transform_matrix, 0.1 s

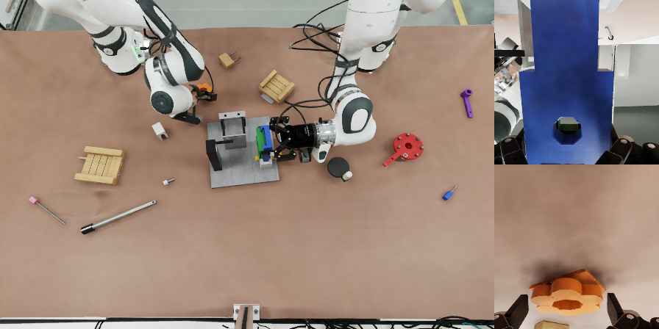R 169 -173 18, -63 17 -76, -26 -96 1, 88. L 474 55 185, 11 -99 1, 99 11 0, 80. Camera 827 30 932, -34 -2 -94, 0 100 -2
right matrix: 0.732 -0.263 -0.629 0.169 -0.204 -0.965 0.166 -0.173 -0.650 0.007 -0.760 0.018; gripper: 0.088
left matrix: 0.003 0.994 0.113 0.474 -0.006 0.113 -0.994 0.055 -1.000 0.002 0.006 0.185; gripper: 0.080

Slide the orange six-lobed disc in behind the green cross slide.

right matrix: 0.735 -0.262 -0.625 0.170 -0.203 -0.965 0.166 -0.173 -0.647 0.005 -0.762 0.022; gripper: 0.089
left matrix: 0.001 0.994 0.113 0.474 -0.006 0.113 -0.994 0.055 -1.000 0.000 0.006 0.185; gripper: 0.039
